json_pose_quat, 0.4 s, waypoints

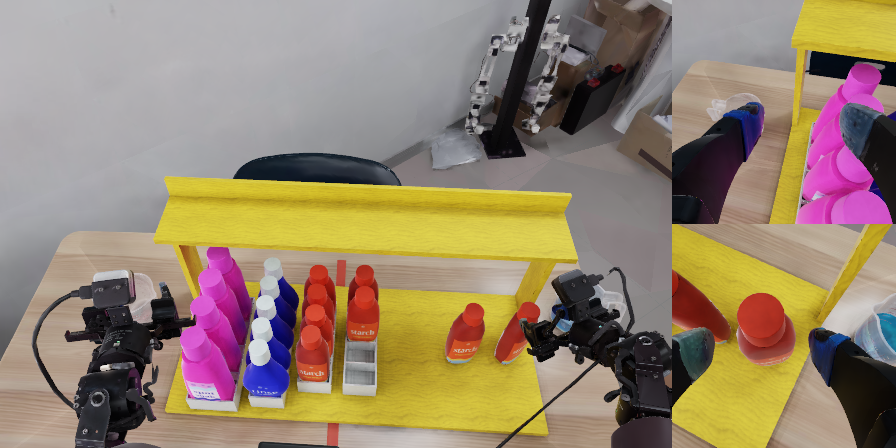R 382 -341 186, 69 34 -64, 45 -89 1, 60. L 322 280 312, 93 18 -31, 19 -98 0, 49. Camera -79 -25 940, 65 4 -76, 5 -100 0
{"right": {"position": [0.382, -0.341, 0.186], "rotation": [0.094, -0.881, -0.210, -0.414], "gripper": 0.060}, "left": {"position": [0.322, 0.280, 0.312], "rotation": [0.055, -0.805, -0.078, -0.585], "gripper": 0.049}}

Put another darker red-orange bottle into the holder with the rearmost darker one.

{"right": {"position": [0.399, -0.330, 0.169], "rotation": [0.094, -0.881, -0.211, -0.413]}, "left": {"rotation": [0.055, -0.805, -0.078, -0.586]}}
